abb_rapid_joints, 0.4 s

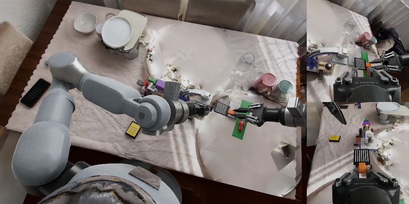R joints -7 32 -33 83 31 -11 -79, 466 -193 228, -7 71 -70, 100 6 -3, 18. L joints 6 -53 42 -133 -129 -14 -73, 408 -85 307, 58 -50 -65, -1 -80 60, 28. Camera 100 -12 1011, 31 16 -94, 46 -89 0
T_ROB_R: MoveAbsJ [-6.8,31.9,-32.8,82.8,30.7,-11.2,-79.3], vmax, fine, tool0;
T_ROB_R: g_MoveTo 17.7;
T_ROB_L: MoveAbsJ [6.1,-53.4,41.9,-132.6,-129.4,-13.9,-73.2], vmax, fine, tool0;
T_ROB_L: g_MoveTo 27.7;

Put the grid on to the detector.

T_ROB_R: MoveAbsJ [-5.9,33.5,-36.2,78.4,31.4,-8.9,-77.6], vmax, fine, tool0;
T_ROB_R: g_MoveTo 0.0;
T_ROB_L: g_MoveTo 28.9;
